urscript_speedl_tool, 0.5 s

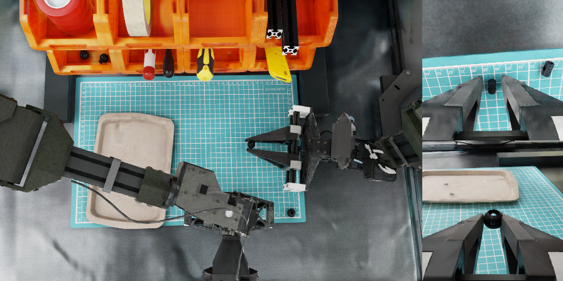R 102 727 129, -99 0 10, 10 0 99, 13. L 49 784 8, -2 100 1, -100 -2 3, 14. Camera 800, 3 98 18, 100 -3 0

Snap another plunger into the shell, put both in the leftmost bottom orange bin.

speedl(in_tool([0.000, 0.000, 0.000, 0.00, 0.00, 0.00]), a=5) # right
rq_move(255) # right
speedl(in_tool([0.001, 0.000, 0.001, 0.00, 0.00, 0.01]), a=5) # left
rq_move(255) # left
